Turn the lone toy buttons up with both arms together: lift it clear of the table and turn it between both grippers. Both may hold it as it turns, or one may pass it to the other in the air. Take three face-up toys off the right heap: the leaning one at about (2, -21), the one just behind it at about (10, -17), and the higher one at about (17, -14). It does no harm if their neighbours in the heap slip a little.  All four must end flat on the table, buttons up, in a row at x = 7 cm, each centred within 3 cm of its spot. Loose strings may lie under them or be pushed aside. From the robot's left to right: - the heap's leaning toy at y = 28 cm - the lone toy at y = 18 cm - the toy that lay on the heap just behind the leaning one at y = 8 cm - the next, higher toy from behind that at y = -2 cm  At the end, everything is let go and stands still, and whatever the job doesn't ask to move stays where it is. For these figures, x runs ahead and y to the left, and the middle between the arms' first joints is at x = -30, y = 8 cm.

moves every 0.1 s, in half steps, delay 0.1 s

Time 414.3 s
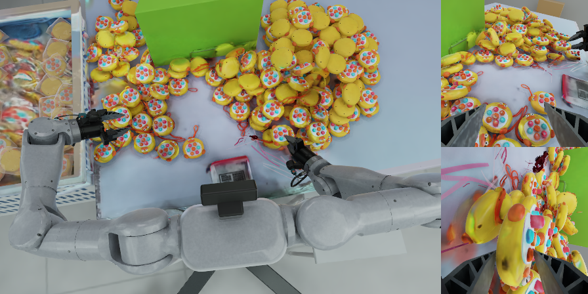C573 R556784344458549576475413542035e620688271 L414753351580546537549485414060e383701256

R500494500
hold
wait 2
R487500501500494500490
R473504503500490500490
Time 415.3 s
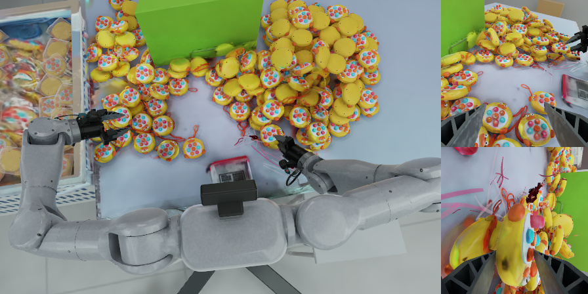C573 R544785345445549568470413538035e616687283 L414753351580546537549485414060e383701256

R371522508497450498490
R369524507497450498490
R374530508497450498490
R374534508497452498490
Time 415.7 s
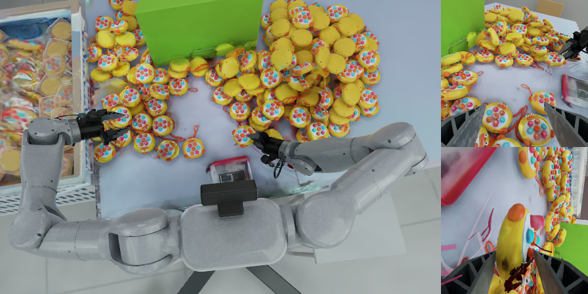C573 R515790348424551541457414527035e602689307 L414753351580546537549485414060e383701256

R392540506497458498490
R406542504497464498490
R439540503500478497490
R460534501501488498490
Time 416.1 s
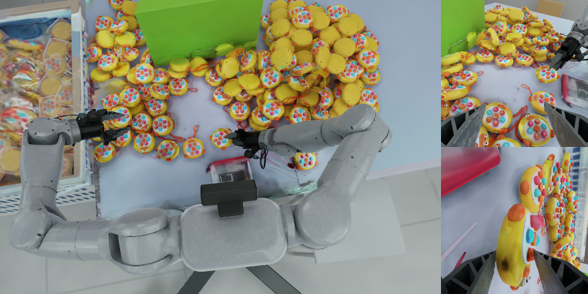C573 R497797349418553521450415517035e587694319 L414753351580546537549485414060e383701256

R482526497500494500509
R491516499
R500510497498500499519
R504504498500500497519
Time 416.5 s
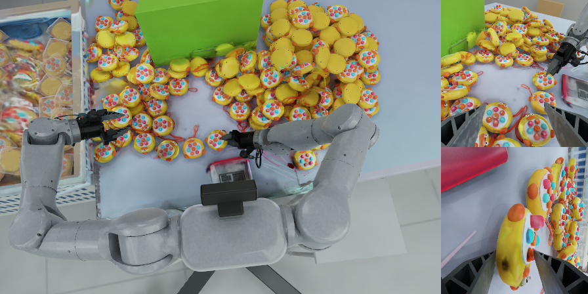C573 R496801349418553520449415516042e583697321 L414753351580546537549485414060e383701256

R514502495497500493511
R521504495497500490500
R522506496499500492488
R520510497499500492488
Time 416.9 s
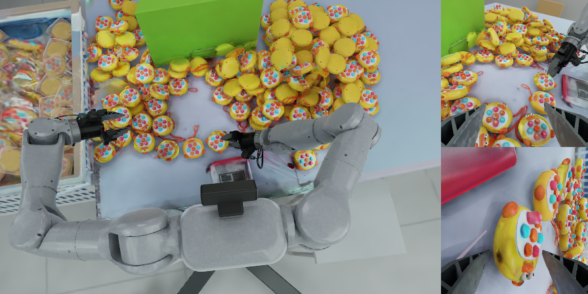C573 R499802348420558519445418517048e584696321 L414753351580546537549485414060e383701256

R514512498499500494477
R506510499500500500483
R506504499500500500493
R507500497
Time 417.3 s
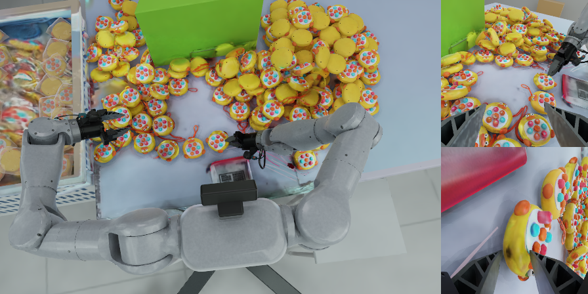C573 R500803348421559519443419517026e584695321 L414753351580546537549485414060e383701256

R508490496500500500514
R511484498500500500514
R510488500500500500509
R506492502
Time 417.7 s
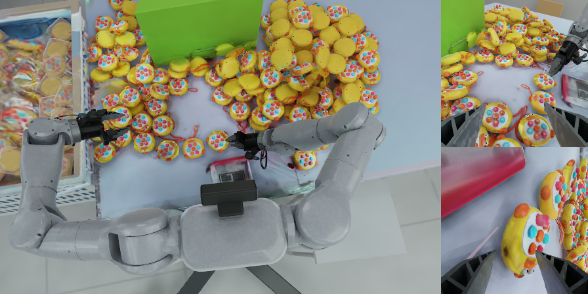C573 R502801347421559518443419518040e586694320 L414753351580546537549485414060e383701256

R504496498
hold
hold
hold
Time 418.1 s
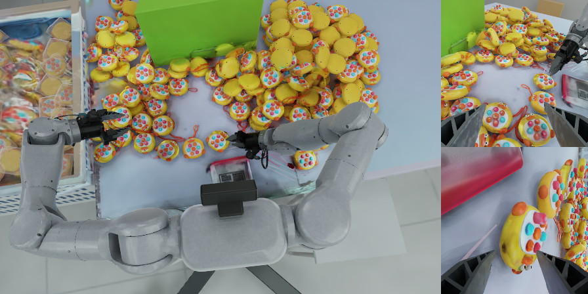C573 R502800347421559518444419517041e587693319 L414753351580546537549485414060e383701256

hold
R500496500
R500492500
R510478500500506500500
R520466500500510503500
R548452505501524508500
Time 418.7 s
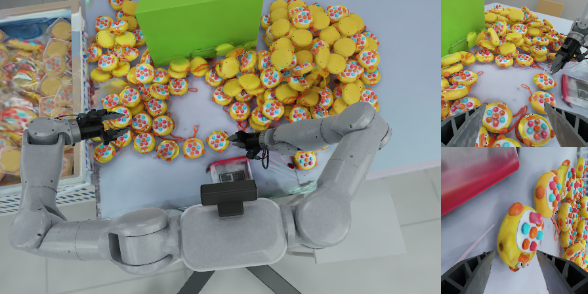C573 R504797347422559521444419519041e591690316 L414753351580546537549485414060e383701256

R573446511503538510500
R599454520503548512500
R611458528504554515500
R619472536505556514507
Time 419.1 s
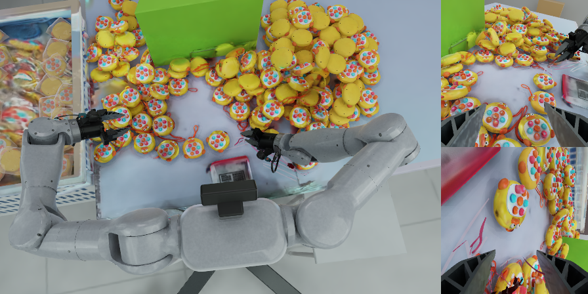C573 R519788350426552542457415530041e603687307 L414753351580546537549485414060e383701256

R618478541508556513507
R617486542509554511508
R614490537509552511505
R591492531508540506505
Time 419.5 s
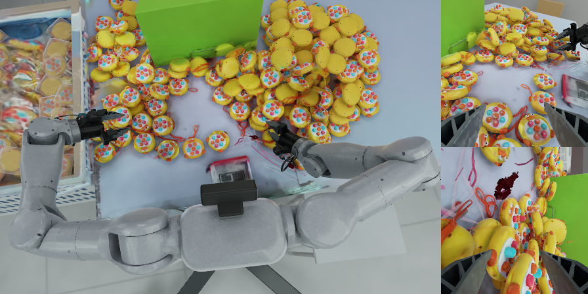C573 R545783360447541574482409538051e613688292 L414753351580546537549485414060e383701256

R571496521505530504500
R541496512503518502500
R519500504502508501500
R506500502
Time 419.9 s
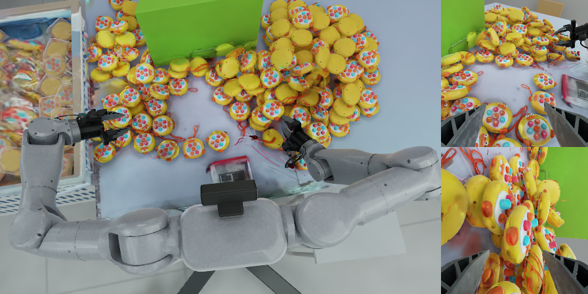C573 R554782362457538582489408537054e615689288 L414753351580546537549485414060e383701256

hold
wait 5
R496502505
R495504511
R486510522
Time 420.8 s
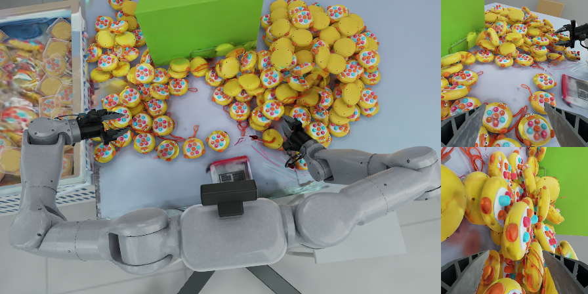C573 R554782364458538582489408537054e614690290 L414753351580546537549485414060e383701256

R481514530501498498500
R473516535
R474518536
R477514528
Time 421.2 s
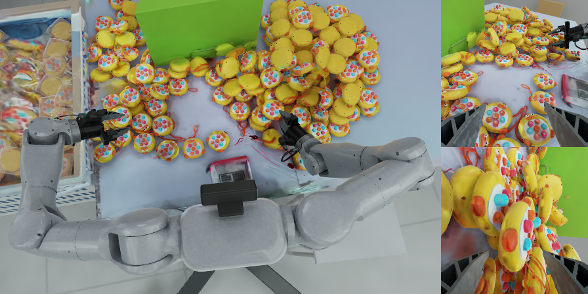C573 R551785371458538582489408537054e611692296 L414753351580546537549485414060e383701256

R483510520
R490504510500500500489
R496498502500500500489
R498494496500500500481
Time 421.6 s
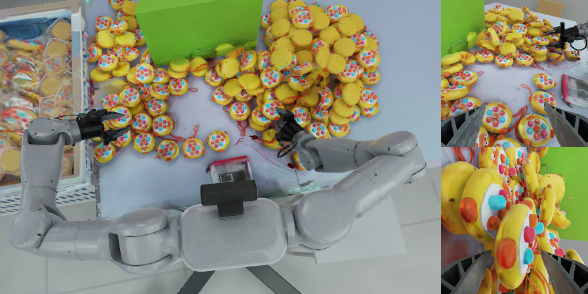C573 R549786373458538582489408537044e608693299 L414753351580546537549485414060e383701256

R498492496500500500486
R500494497500500500462
R501494498500498500465
R499492494500498500465
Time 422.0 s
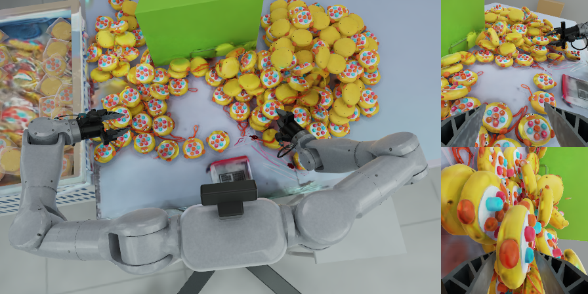C573 R549785373457538582489408537036e609692298 L414753351580546537549485414060e383701256

R499488492500500500465
R494478481
R490470473
R486464468
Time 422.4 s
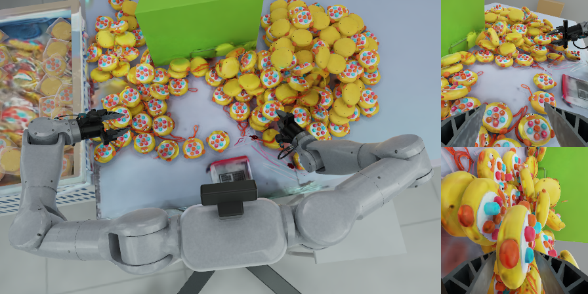C573 R548782369457538582488408537036e611690295 L414753351580546537549485414060e383701256

R486464465
R490472473
R493482483
R496490492
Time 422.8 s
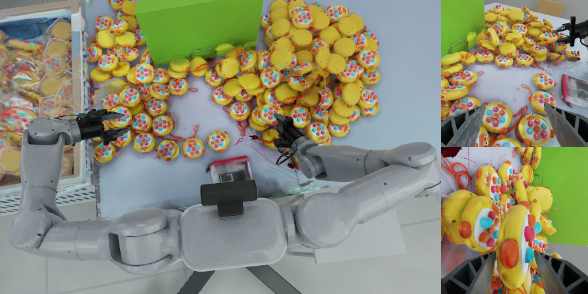C573 R546776364457538582489408537036e614688290 L414753351580546537549485414060e383701256

R497496498
hold
hold
hold
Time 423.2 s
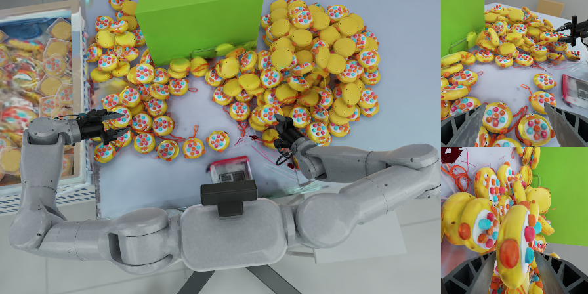C573 R545776364457538582489408537036e614688289 L414753351580546537549485414060e383701256

hold
hold
hold
hold
hold
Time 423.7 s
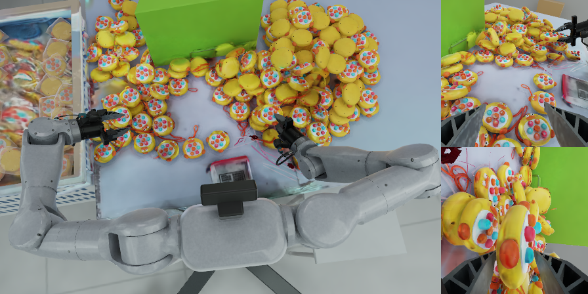C573 R545776364457538582489408537036e614688289 L414753351580546537549485414060e383701256

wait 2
R492502494498498499490
R484506488498494499490
R463514473495486496490
R446524461492480494490
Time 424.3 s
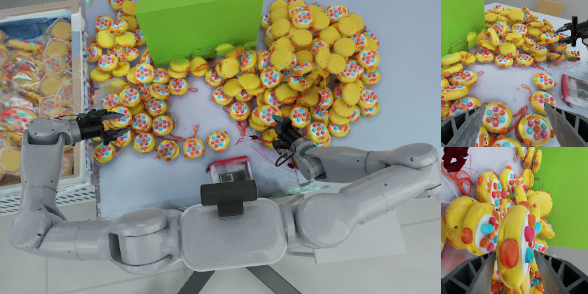C573 R542777361454540579485409538036e613688291 L414753351580546537549485414060e383701256

R432538454490474493490
R427548450489472492490
R429560449487470491490
R433564452488470489490
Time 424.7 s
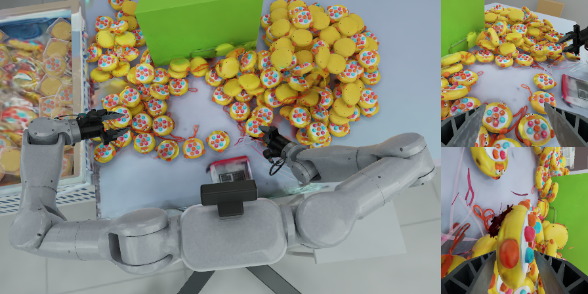C573 R528786352443548566473413541036e608690299 L414753351580546537549485414060e383701256

R445566463490476490490
R454562472493480493490
R470550483496488495490
R483538490498494499490
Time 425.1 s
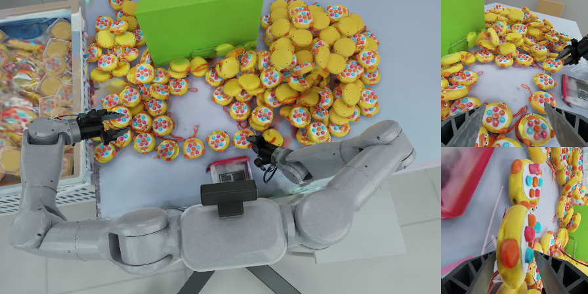C573 R520798346438555556462417540036e601694307 L414753351580546537549485414060e383701256

R492524497500498500514
R497516498498498499505
R498508499498500499517
R500504500500500500512
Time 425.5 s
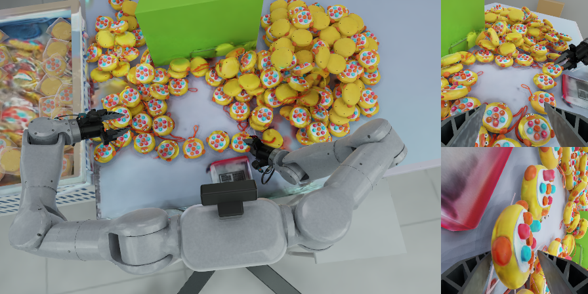C573 R519801346437555555462417540046e599697309 L414753351580546537549485414060e383701256

R500502500500500500508
hold
hold
hold
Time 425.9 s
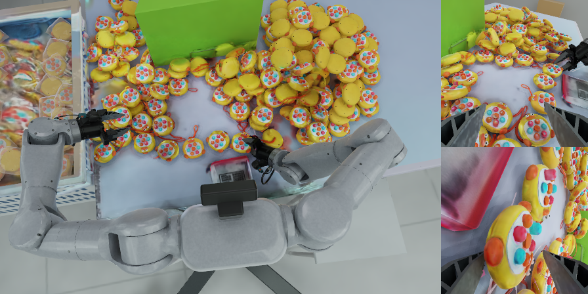C573 R519801345437555555462417540054e599697309 L414753351580546537549485414060e383701256

R504500498
R506500495
R517498487
R524494480
R529482477
R532470476
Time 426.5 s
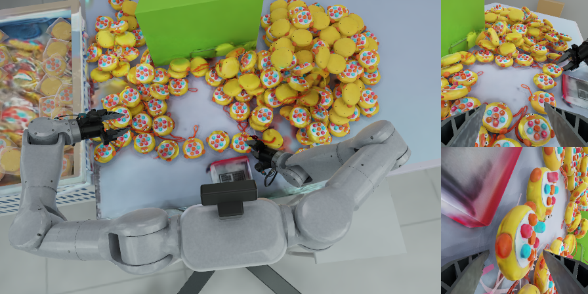C573 R522800342437556554461417540054e602695306 L414753351580546537549485414060e383701256

R534454477
R534442477
R529440484
R525446489
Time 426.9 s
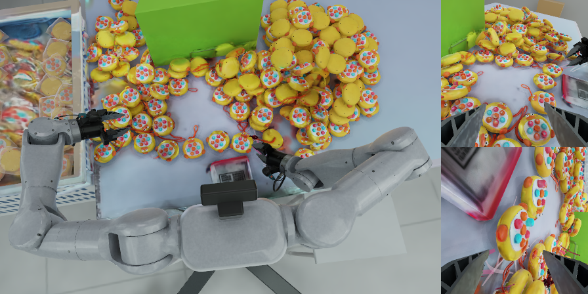C573 R528790336437556554461417540054e609688298 L414753351580546537549485414060e383701256

R518462496
R510474500
R503488502
R500496503
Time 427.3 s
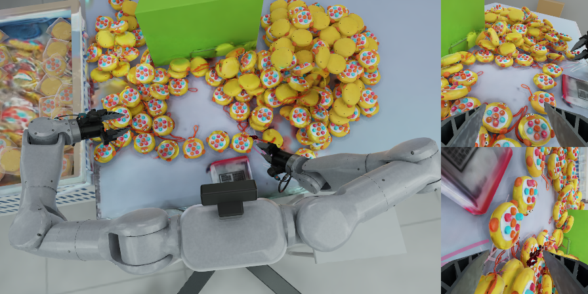C573 R531785335437556555461417540054e614684291 L414753351580546537549485414060e383701256

R500498500
hold
hold
hold
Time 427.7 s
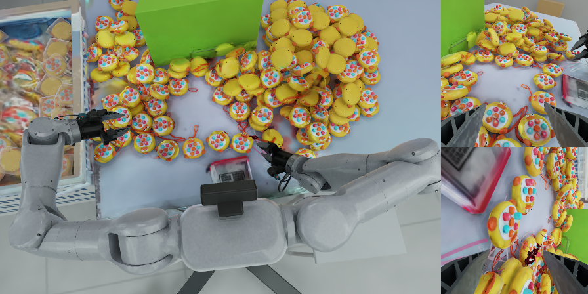C573 R531785335437555555462417540054e614684291 L414753351580546537549485414060e383701256

hold
hold
hold
hold
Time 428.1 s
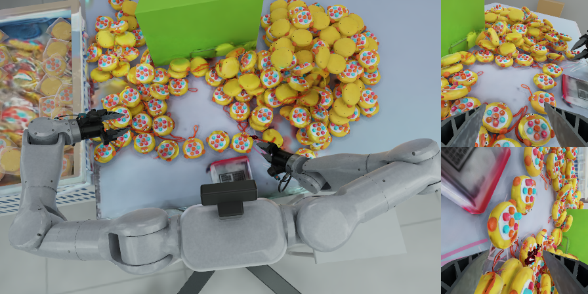C573 R531785335437555555462417540054e614684291 L414753351580546537549485414060e383701256

hold
hold
hold
hold
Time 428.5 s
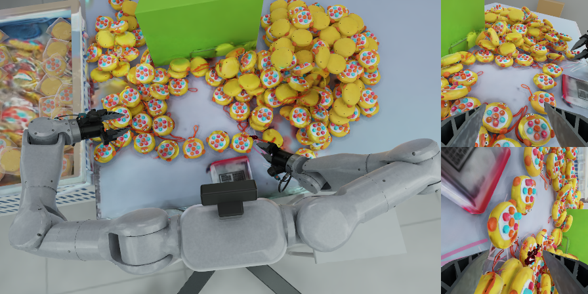C573 R531785335437555555462417540054e614684291 L414753351580546537549485414060e383701256

done
